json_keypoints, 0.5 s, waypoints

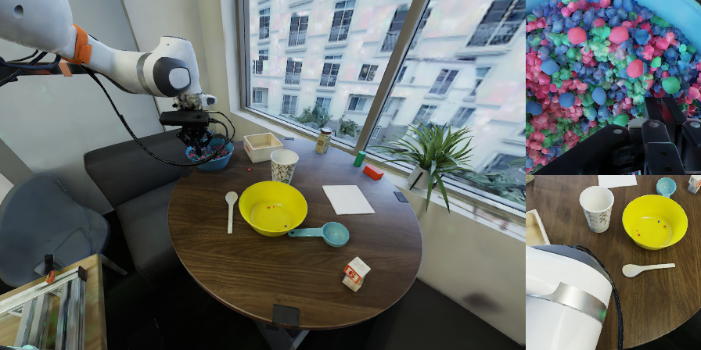R 530 325 49, 0 0 -100, -82 57 0, 8. Camera 364 -279 397, 49 62 -61, 80 -60 4
{"arm": {"points": [530.0, 325.0, 168.8, 541.9, 317.0, 48.9, 519.0, 332.9, 48.8]}}

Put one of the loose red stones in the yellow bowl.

{"arm": {"points": [530.9, 307.8, 209.4, 538.8, 301.9, 89.4, 522.3, 313.3, 89.4]}}
